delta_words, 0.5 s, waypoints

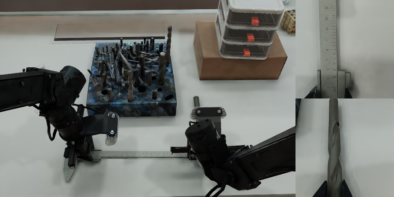R 140 706 488, 0 61 79, 100 1 0, 16. L -137 704 445, 30 95 -1, 0 -1 -100, 29. Camera 718, 0 75 66, 100 -1 0

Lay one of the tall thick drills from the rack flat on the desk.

R right 2 down 3 near 1 tipright 1 open 19 L right 0 close 11
